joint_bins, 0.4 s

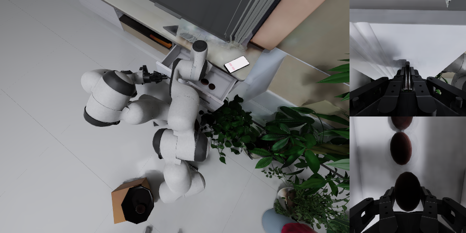R joints -49 32 -31 -84 10 125 67, 363 416 100, 21 13 -97, -79 -56 -25, 42. L joints -35 26 -107 -162 -42 90 8, 127 475 101, 96 -26 -3, 3 2 100, 8. Camera 33 -1 825, 9 22 -97, 94 -33 1

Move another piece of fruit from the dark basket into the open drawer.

124 138 132 129 132 137 126 127 128 128 128 128 128 128 128 0
